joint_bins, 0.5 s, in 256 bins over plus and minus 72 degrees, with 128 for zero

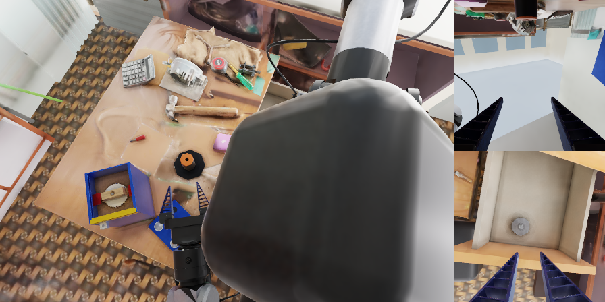R joints 11 -94 90 -108 66 43 51, -31 -501 2, 36 -12 -93, 10 -98 16, 34. L joints -46 47 -98 -103 -108 45 121, 281 -74 185, 42 -91 0, 91 42 0, 75. Camera 131 17 889, 9 -31 -95, -96 -29 0

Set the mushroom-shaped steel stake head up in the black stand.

121 132 121 134 114 110 153 84 128 128 128 128 128 128 128 184
